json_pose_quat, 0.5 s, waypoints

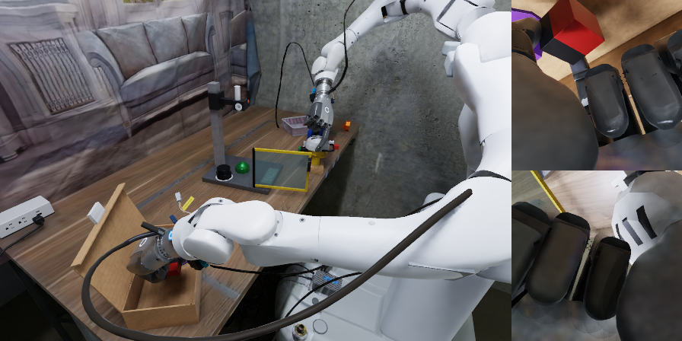R 382 -105 122, 36 16 -92, 37 -93 -1, 90, tips -56 -110 234, -56 -220 234, -13 -141 136, 7 -140 130, 21 -146 122. L 477 542 49, -2 -26 -97, 81 56 -17, 27, tips -59 152 218, -60 189 219, -25 149 130, -6 151 126, 10 156 118. Camera 98 807 546, 44 -74 -51, -86 -51 0
{"right": {"position": [0.382, -0.105, 0.122], "rotation": [0.044, -0.962, -0.182, -0.198], "gripper": 0.090, "thumb": [-0.056, -0.110, 0.234], "index": [-0.056, -0.220, 0.234], "middle": [-0.013, -0.141, 0.136], "ring": [0.007, -0.140, 0.130], "little": [0.021, -0.146, 0.122]}, "left": {"position": [0.477, 0.542, 0.049], "rotation": [0.051, 0.454, 0.881, -0.122], "gripper": 0.027, "thumb": [-0.059, 0.152, 0.218], "index": [-0.060, 0.189, 0.219], "middle": [-0.025, 0.149, 0.130], "ring": [-0.006, 0.151, 0.126], "little": [0.010, 0.156, 0.118]}}

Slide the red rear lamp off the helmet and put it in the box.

{"right": {"gripper": 0.092, "thumb": [-0.056, -0.111, 0.235], "index": [-0.056, -0.219, 0.235]}, "left": {"position": [0.478, 0.543, 0.036], "rotation": [0.054, 0.454, 0.881, -0.120], "gripper": 0.021, "thumb": [-0.060, 0.151, 0.219]}}
